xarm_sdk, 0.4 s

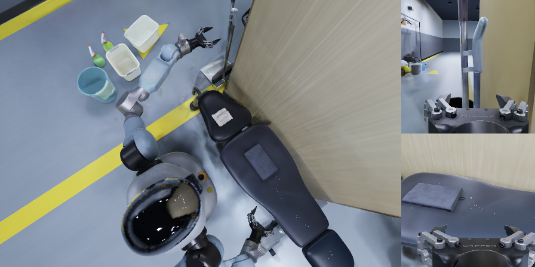R 297 -335 565, 78 21 -59, 25 -97 -2, 104. L 656 610 665, 99 -6 -12, -6 -100 0, 83. Camera 143 26 1634, 11 16 -98, 82 -57 0
right.set_servo_cartesian([297.0, -334.6, 565.2, -178.1, -53.9, 12.8])
right.set_gripper_position(850)
left.set_servo_cartesian([656.1, 610.0, 665.3, -179.1, -83.2, -4.3])
left.set_gripper_position(684)

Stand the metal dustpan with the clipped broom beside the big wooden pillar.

left.set_servo_cartesian([644.8, 610.7, 665.7, -179.3, -82.2, -4.1])
left.set_gripper_position(692)
